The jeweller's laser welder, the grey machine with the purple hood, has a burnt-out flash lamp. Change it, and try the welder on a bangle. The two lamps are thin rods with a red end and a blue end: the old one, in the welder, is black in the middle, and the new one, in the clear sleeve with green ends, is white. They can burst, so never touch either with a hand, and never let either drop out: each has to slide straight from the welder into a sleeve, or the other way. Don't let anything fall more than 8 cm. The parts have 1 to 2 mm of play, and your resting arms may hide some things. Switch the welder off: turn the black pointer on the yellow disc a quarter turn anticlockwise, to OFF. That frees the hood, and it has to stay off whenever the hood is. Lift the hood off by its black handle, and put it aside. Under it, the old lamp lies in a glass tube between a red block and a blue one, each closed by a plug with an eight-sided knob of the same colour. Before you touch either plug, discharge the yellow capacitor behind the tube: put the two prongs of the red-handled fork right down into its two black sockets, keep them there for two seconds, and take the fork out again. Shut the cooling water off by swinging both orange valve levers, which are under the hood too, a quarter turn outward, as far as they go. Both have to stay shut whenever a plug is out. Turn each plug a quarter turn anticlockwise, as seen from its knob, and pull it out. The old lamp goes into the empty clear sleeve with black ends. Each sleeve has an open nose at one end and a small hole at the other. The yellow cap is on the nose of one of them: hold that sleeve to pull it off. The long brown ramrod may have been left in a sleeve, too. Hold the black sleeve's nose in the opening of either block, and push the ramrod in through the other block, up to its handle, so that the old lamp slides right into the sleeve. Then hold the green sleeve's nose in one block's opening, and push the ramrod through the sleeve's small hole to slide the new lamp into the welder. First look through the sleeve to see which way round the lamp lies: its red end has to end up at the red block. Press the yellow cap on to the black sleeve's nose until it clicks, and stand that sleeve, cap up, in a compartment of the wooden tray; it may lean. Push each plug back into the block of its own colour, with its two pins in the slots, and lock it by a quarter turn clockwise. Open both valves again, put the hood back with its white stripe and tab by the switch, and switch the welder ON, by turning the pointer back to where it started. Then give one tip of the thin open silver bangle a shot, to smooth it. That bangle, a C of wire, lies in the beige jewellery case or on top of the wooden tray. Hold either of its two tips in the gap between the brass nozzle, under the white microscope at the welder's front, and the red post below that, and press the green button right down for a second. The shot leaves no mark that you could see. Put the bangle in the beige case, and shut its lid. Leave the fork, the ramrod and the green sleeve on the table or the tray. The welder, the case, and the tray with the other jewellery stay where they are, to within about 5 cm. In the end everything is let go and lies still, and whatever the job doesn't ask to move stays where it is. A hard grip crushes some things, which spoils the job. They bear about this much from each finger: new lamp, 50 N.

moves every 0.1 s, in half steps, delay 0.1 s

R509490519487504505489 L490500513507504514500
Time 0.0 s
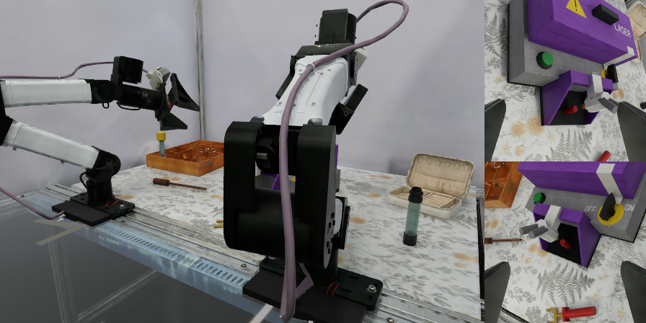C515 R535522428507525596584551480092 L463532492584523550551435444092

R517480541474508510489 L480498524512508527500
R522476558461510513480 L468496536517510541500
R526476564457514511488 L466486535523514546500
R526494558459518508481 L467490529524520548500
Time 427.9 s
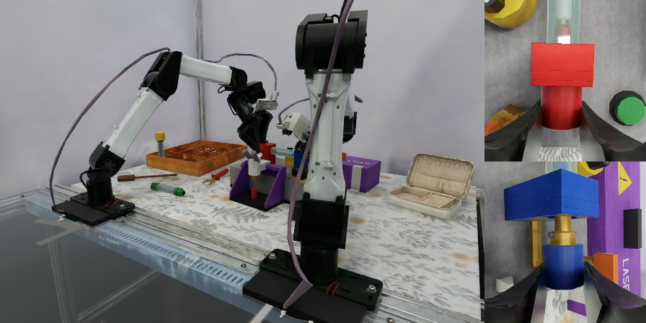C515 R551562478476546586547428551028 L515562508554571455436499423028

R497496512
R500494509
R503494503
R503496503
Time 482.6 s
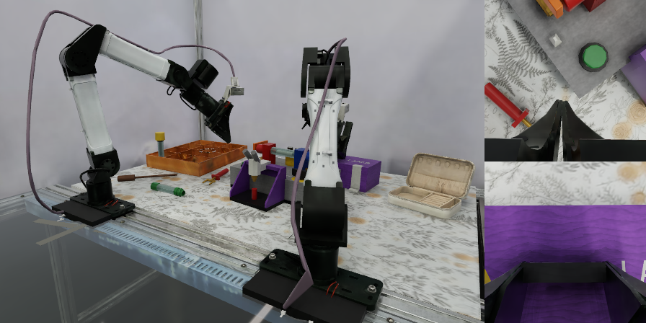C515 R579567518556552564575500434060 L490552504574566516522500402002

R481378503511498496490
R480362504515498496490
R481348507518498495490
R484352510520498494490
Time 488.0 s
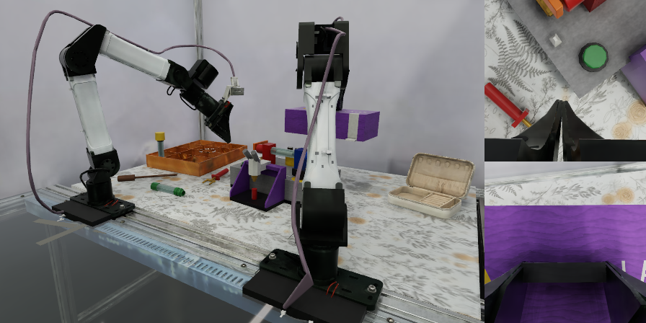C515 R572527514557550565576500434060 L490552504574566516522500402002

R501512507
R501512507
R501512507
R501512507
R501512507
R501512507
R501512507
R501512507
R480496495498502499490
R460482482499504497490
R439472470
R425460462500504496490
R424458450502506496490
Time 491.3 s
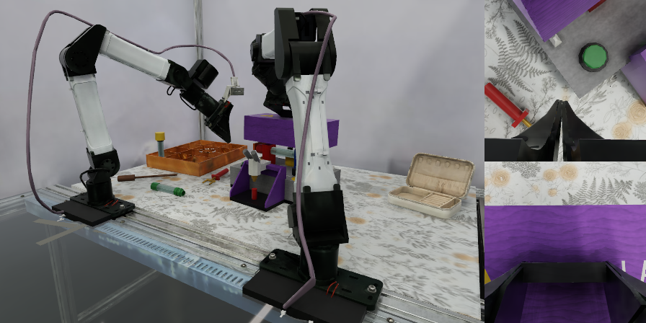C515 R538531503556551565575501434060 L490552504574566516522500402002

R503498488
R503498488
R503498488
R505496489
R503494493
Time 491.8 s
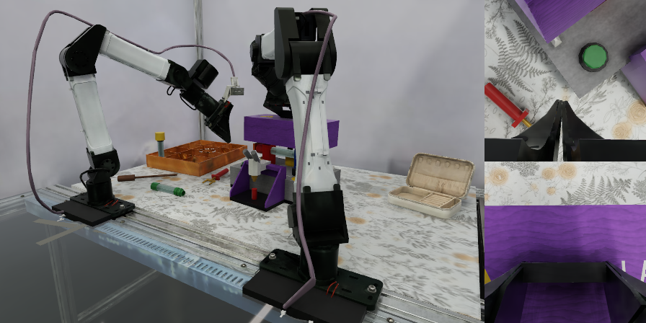C515 R538531502557551565575500434060 L490552504574566516522500402002

R504494495
R503498497
hold
hold
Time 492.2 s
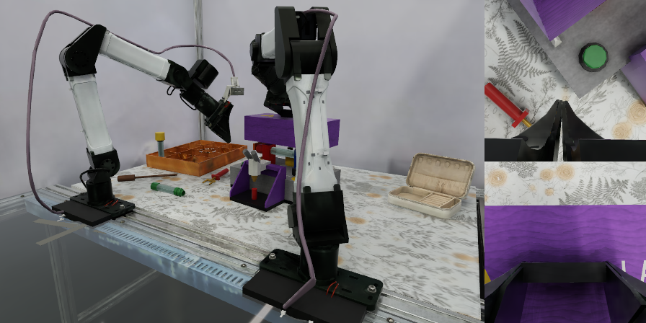C515 R538531502557551564575500434060 L490552504574566516522500402002

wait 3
R501498503503500499490
R499500506504500500490
R499500508506500501490
R498500510506498501490
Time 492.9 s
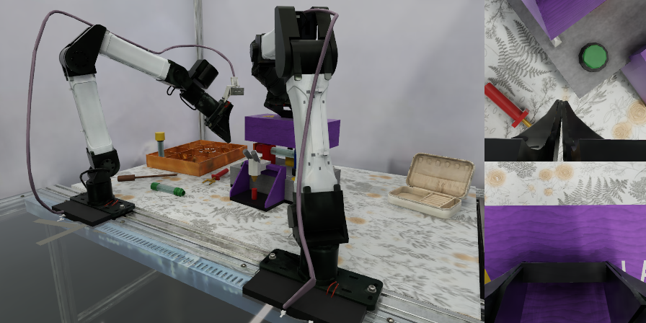C515 R538531501557550565575500433060 L490552504574566516522500402002

R498500510506498501490
R498500510506498501490
R499508508506498501490
R499516508
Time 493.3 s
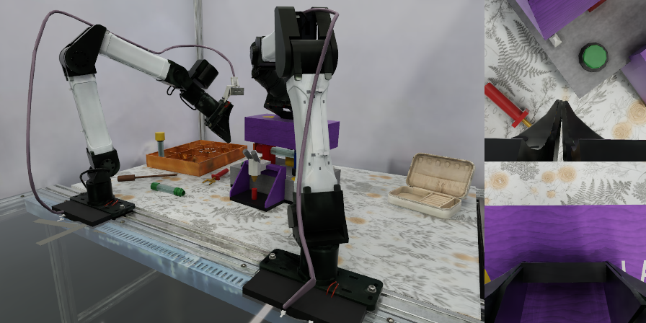C515 R538532502557549566574502433060 L490552504574566516522500402002

R499524508
R498528510
R498530510
R498532510504498500490
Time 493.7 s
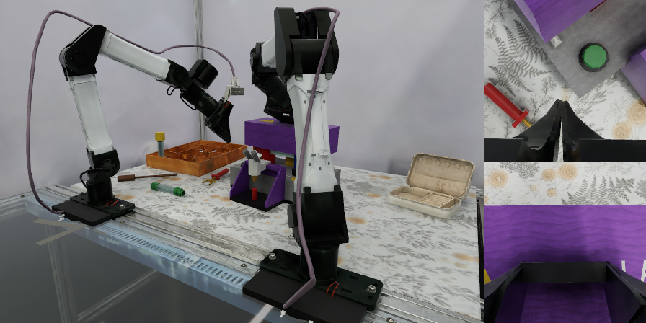C515 R538536502557549566574503433060 L490552504574566516522500402002

R499530508
R499524506502498501490
R499510506
R499506506
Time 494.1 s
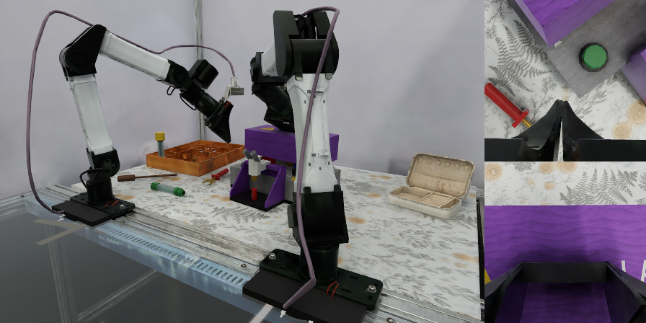C515 R538542502557549566574502433060 L490552504574566516522500402002

R498510505500498500490
R499518502
R499514502
R500514500496498500490
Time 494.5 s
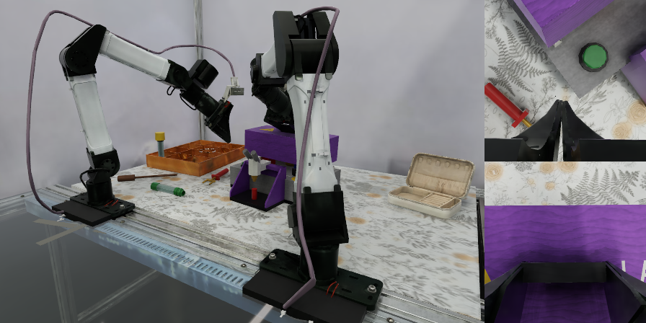C515 R538543502557549566574503433060 L490552504574566516522500402002

R499512497494498499490
R500510500
R500510500
R500510500
R500510500
R500510500
R500510500
R498510499
R498508499
R498508499
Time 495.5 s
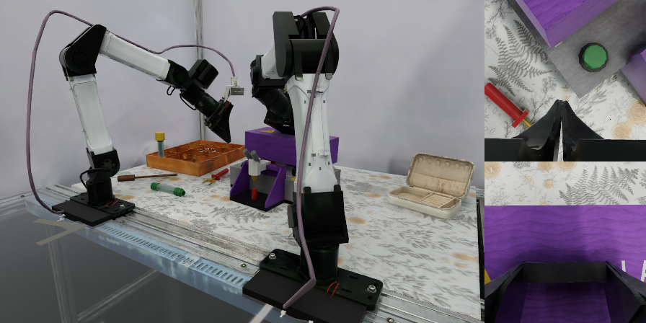C515 R538544502557549566574502433060 L490552504574566516522500402002

R499508502
R499506502
R497506501
R497506501
R497506501
R497506501
R497506501
R497506501
R498506504
R498504504
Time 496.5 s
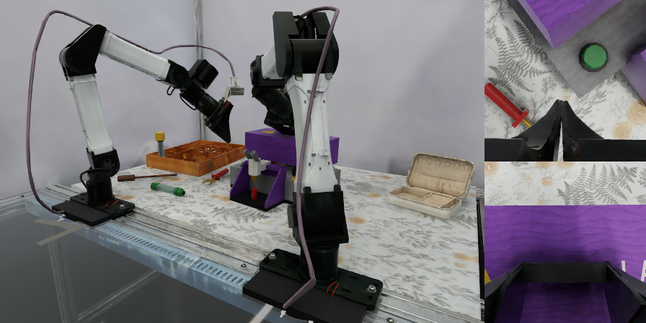C515 R538544501557550565574501433060 L490552504574566516522500402002

R498504504
R496504505
R498504505
R498504505
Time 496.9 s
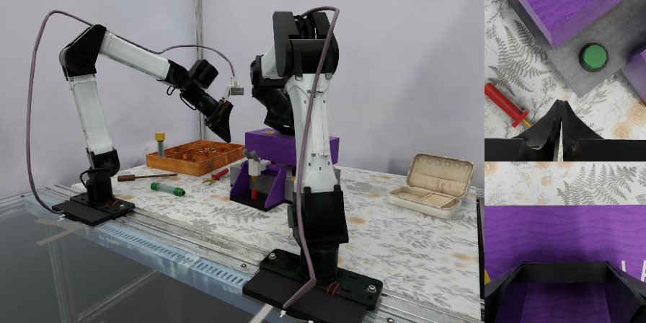C515 R538544501557550565574501433060 L490552504574566516522500402002

R498504504
R498504505
R496504505
R498504505
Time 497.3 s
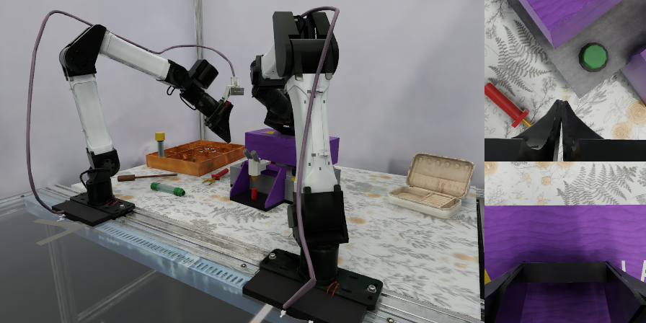C515 R538544501557550565575501433060 L490552504574566516522500402002

R498504505
R498504504
R498504505
R496504505
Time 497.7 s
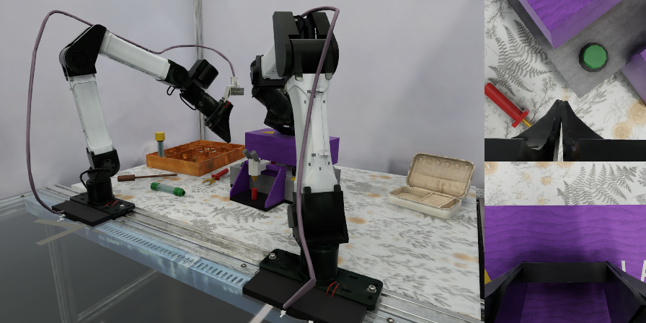C515 R538544501557550565575501433060 L490552504574566516522500402002

R498504505
R498504505
R498504505
R498504505
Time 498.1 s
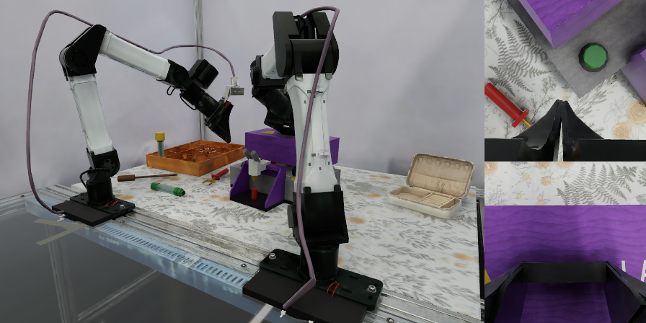C515 R538544501557550565575501433060 L490552504574566516522500402002

R496504505
R498504505
R498504505
R498502505
